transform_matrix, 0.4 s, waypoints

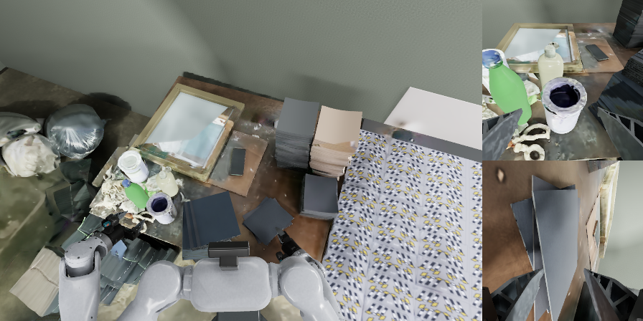R 240 -201 47, 80 41 -43, 36 24 90, 44. L 257 389 256, 75 -34 -57, -41 -91 1, 83. Camera -89 -35 1285, 50 -1 -87, -3 -100 -1
right matrix: -0.474 0.356 0.805 0.240 0.879 0.241 0.411 -0.201 -0.047 0.903 -0.427 0.047; gripper: 0.044
left matrix: 0.526 -0.407 0.747 0.257 -0.221 -0.913 -0.342 0.389 0.821 0.015 -0.571 0.256; gripper: 0.083

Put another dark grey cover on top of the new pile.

right matrix: -0.466 0.486 0.739 0.248 0.885 0.256 0.390 -0.197 0.001 0.836 -0.549 0.040; gripper: 0.045
